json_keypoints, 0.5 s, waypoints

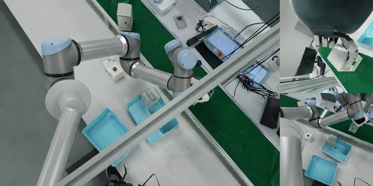R -25 -11 135, 31 95 3, -95 30 7, 96, tips 39 54 200, 47 167 207, 32 113 125, 3 132 142, -23 143 118. L 619 114 369, 49 9 -87, 12 -99 -4, 72, tips -26 73 201, -31 159 207, -19 114 125, -3 124 104, 16 127 84. Camera 152 3 1516, 14 23 -96, 86 -51 0
{"right": {"points": [-62.3, -125.1, 131.4, 29.7, -28.6, 131.3, -80.5, 6.7, 139.6], "thumb": [39.4, 53.8, 200.0], "index": [46.6, 166.6, 207.4], "middle": [32.3, 113.2, 124.6], "ring": [2.6, 131.5, 142.5], "little": [-22.6, 142.9, 118.4]}, "left": {"points": [559.9, 103.0, 473.1, 624.1, 67.8, 367.4, 613.4, 159.3, 370.7], "thumb": [-25.6, 72.5, 200.5], "index": [-30.5, 158.8, 207.1], "middle": [-18.7, 114.4, 124.5], "ring": [-2.7, 123.9, 104.4], "little": [16.3, 127.2, 83.8]}}

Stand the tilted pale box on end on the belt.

{"left": {"points": [560.1, 101.9, 444.2, 623.4, 75.5, 338.9, 614.6, 149.6, 341.5], "thumb": [-25.7, 72.5, 200.5], "index": [-30.5, 158.7, 207.1]}}
